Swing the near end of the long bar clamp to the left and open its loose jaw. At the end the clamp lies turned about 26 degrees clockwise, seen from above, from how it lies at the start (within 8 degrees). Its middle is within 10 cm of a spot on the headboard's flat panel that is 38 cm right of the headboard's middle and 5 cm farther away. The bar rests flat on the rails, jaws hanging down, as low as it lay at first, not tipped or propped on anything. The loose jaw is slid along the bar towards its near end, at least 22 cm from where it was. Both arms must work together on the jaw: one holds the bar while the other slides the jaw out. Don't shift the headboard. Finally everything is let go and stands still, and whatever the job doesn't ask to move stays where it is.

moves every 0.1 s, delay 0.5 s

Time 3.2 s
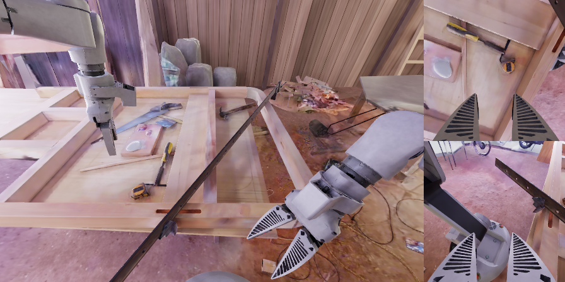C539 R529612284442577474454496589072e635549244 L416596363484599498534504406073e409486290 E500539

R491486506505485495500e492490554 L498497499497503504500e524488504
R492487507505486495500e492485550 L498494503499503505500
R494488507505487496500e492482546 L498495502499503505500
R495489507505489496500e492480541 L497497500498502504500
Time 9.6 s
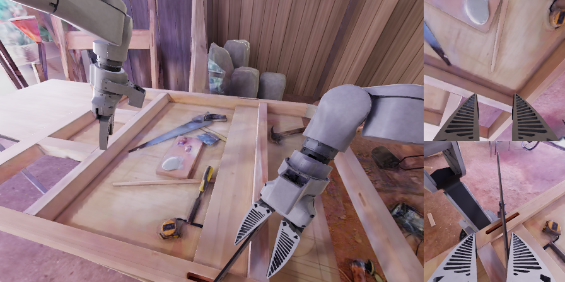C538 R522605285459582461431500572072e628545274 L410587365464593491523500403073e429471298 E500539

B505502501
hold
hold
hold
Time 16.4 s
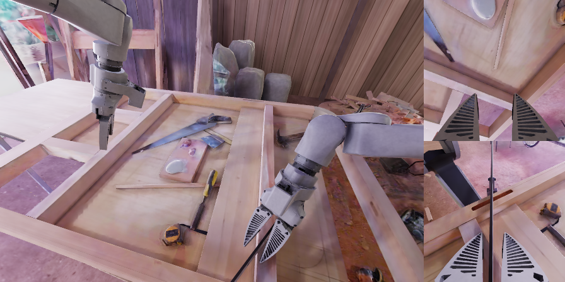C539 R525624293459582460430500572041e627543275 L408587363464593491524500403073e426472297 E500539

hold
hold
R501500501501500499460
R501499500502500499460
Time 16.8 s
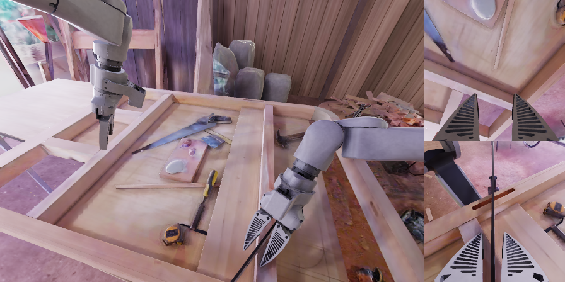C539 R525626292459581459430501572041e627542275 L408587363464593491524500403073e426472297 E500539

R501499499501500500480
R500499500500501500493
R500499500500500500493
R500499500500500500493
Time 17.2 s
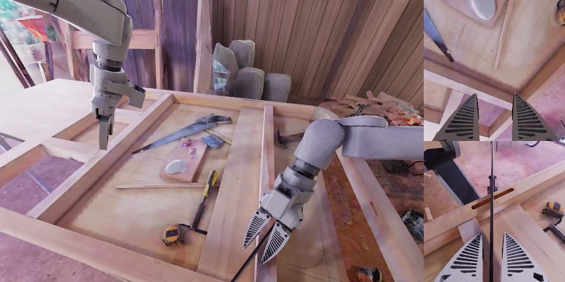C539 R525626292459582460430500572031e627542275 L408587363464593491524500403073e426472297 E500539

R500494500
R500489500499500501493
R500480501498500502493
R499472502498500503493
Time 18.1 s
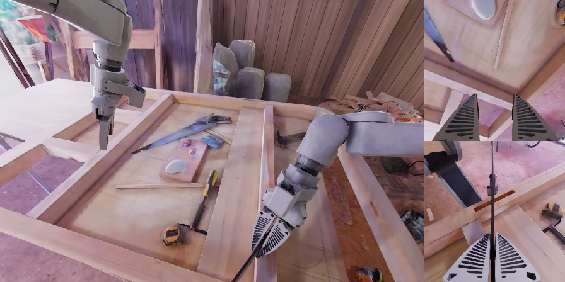C539 R526622292459581459430501572008e627540275 L408587363464593491524500403073e426472297 E500539

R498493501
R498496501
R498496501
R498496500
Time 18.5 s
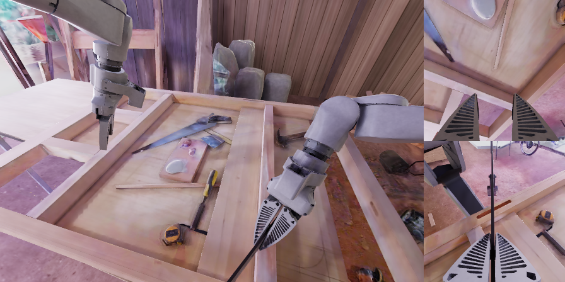C539 R526612292456578456431501572009e628537274 L408587363464593491524500403073e426472297 E500539

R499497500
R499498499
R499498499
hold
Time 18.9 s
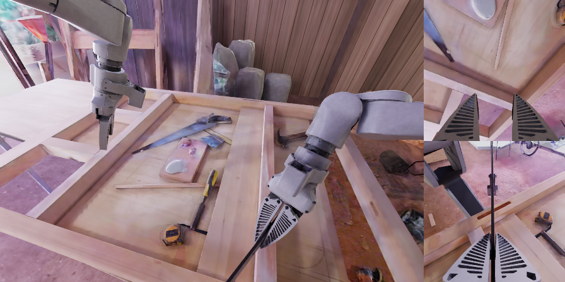C539 R526610293456578456431501572008e628536274 L408587363464593491524500403073e426472297 E500539

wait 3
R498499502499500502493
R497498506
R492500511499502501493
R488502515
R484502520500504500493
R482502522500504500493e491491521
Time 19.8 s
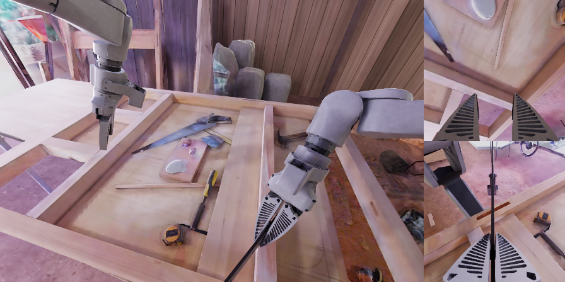C539 R526609293455578456431500572008e628536275 L408587363464593491524500403073e426472297 E500539

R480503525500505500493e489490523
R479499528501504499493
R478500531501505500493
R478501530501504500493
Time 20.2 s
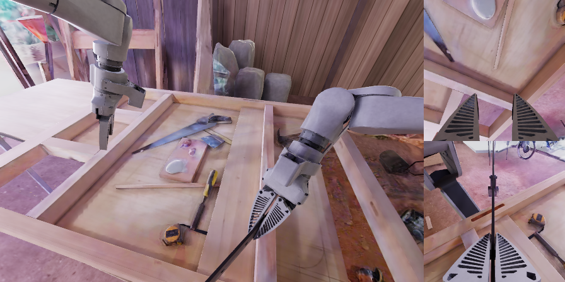C539 R522608298453576456432500574009e626535279 L408587363464593491524500403073e426472297 E500539

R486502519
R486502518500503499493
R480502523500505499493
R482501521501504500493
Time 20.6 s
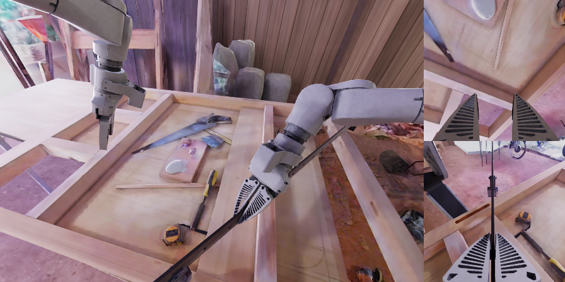C539 R513608307450576459438500578009e622533288 L408587363464593491524500403073e426472297 E500539

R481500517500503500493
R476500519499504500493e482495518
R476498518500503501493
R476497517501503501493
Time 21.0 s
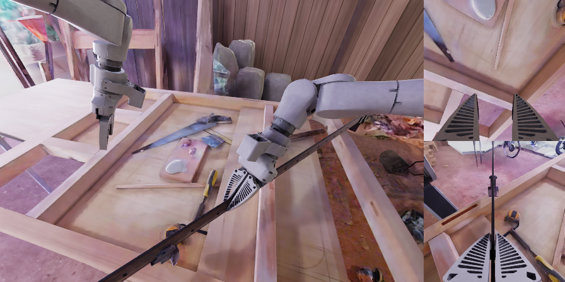C539 R506608316448577462442501581008e616532295 L408587363464593491524500403073e427472297 E500539

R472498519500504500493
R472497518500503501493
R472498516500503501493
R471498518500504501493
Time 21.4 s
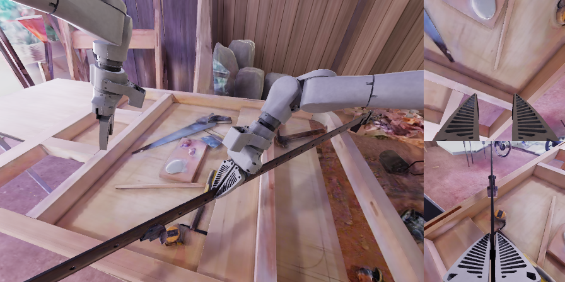C539 R499609324446577466447501585008e611531301 L408588363464593491524500403073e426472297 E500539

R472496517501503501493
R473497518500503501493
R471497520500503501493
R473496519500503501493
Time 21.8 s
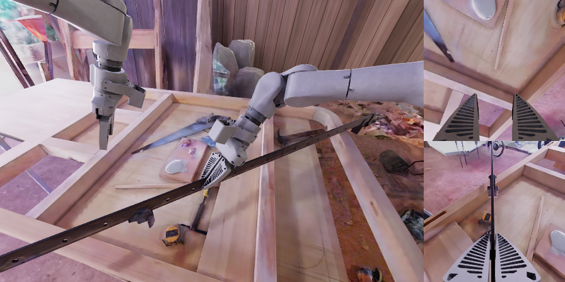C539 R489609333444577469452501588008e603531308 L408588363464593491524500403073e427472297 E500539

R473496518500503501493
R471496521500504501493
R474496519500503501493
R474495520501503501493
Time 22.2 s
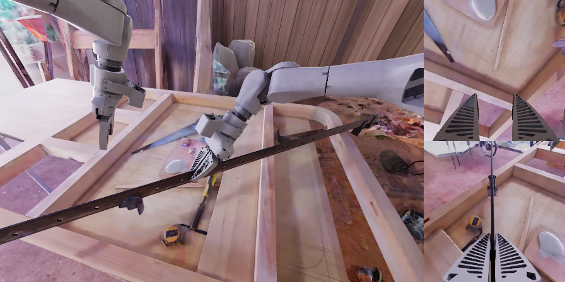C539 R479609342443577473458501591008e594532313 L408588363464593491524500403073e427472297 E500539

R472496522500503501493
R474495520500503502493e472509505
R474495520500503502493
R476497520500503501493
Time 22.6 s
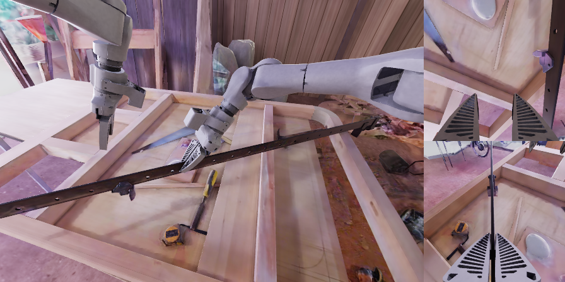C539 R470608351441577476463501593008e584533317 L408588363464593491524500403073e427472297 E500539

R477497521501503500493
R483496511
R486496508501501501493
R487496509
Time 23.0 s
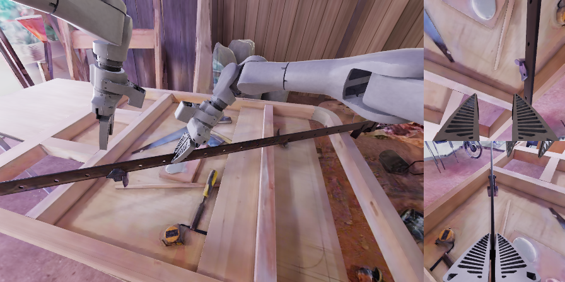C539 R462608360440577479469501595008e574535319 L408588363464593491524500403073e427472297 E500539

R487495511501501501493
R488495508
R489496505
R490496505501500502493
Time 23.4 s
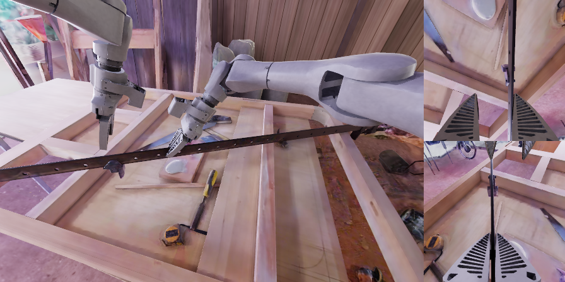C539 R456608367439577482473502596008e564537320 L408588363464593491524500403073e427472297 E500539

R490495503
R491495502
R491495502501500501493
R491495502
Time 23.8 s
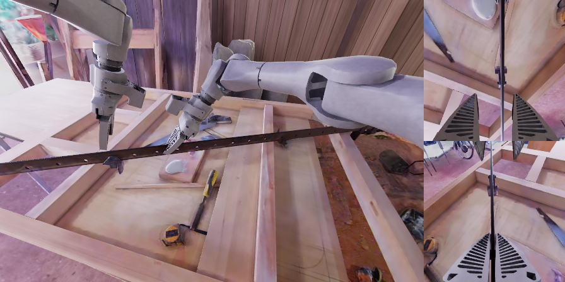C539 R453608372439578483475502597008e557538320 L408588363464593491524500403073e427472297 E500539

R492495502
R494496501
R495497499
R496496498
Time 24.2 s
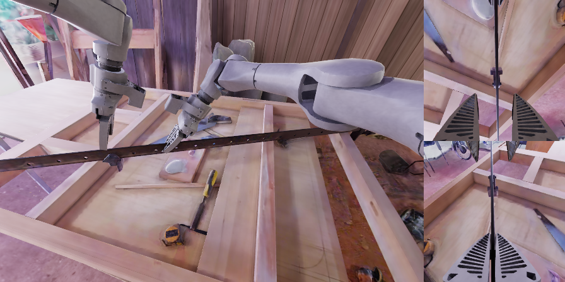C539 R451608374439577484476501597008e554538319 L408588363464593491524500403073e427472297 E500539

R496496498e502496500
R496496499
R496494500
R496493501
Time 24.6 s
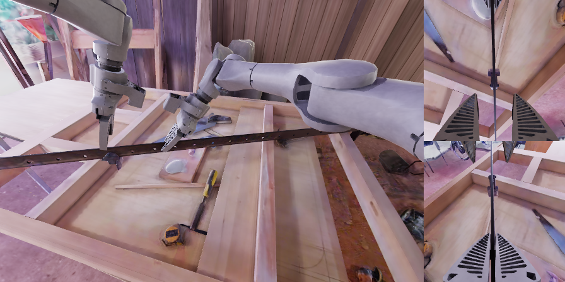C539 R450608375439577484477501597008e551539319 L408588363464593491524500403073e427472297 E500539

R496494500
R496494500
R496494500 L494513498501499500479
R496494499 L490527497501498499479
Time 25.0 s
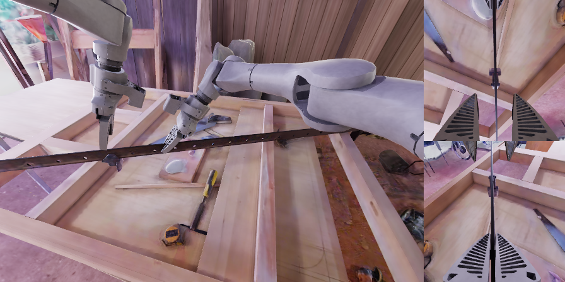C539 R450608374439577484476502597008e551538319 L408588363464593491524500403073e427472297 E500539

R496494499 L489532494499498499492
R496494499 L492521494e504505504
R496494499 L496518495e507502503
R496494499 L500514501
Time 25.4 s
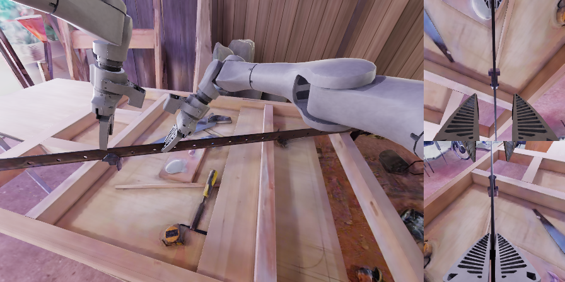C539 R450608374439577484476502597008e551538319 L408588364464593492524501403067e426472298 E500539

R496495500 L500516498
R496495500 L499514497
R496495499 L500511497
R497495499 L501509497
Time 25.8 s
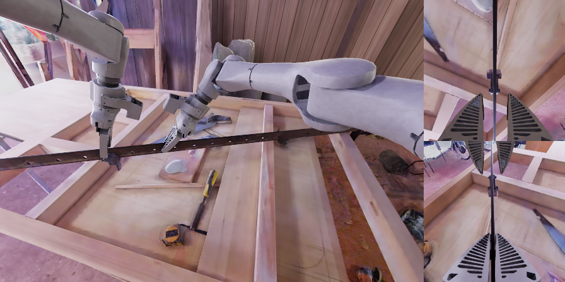C539 R450608374439577484476502597008e551538319 L404598362465593490526500403050e425476300 E500539

R497495499 L501507498e505500500
R497495499 L501506498e505499500
R497495500 L500504500
R497495500 L500505499
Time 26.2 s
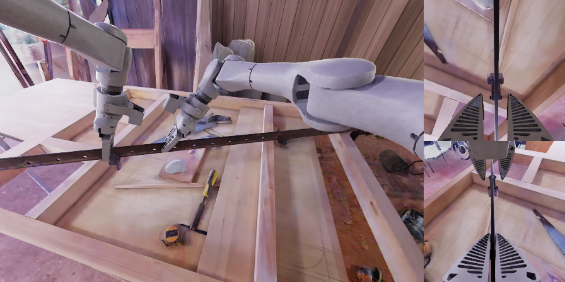C539 R450608374439577484476501597008e551538319 L403604363464593491525500403050e425478302 E500539

R496495500 L500506498
R497495500 L501504498
R497495500 L501501498
R497495499 L501500498
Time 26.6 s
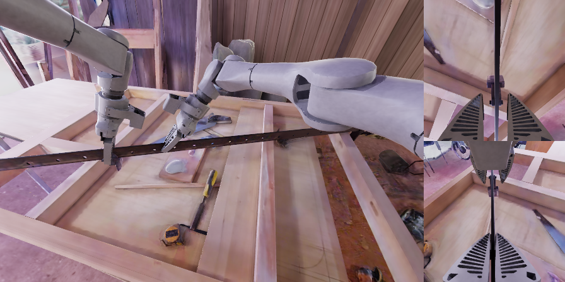C539 R450608374439577484476501597008e551538319 L403607362464593491525500403050e426479303 E500539

R497495499 L501500498
R497495500
R496495500 L501500498
R496495500
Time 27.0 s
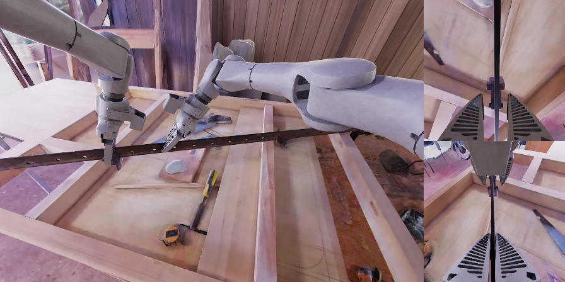C539 R450608374439577484476501597008e551538319 L403609363464593491525500403050e426480303 E500539

R497495500
R497495499
R497495499
R497495500
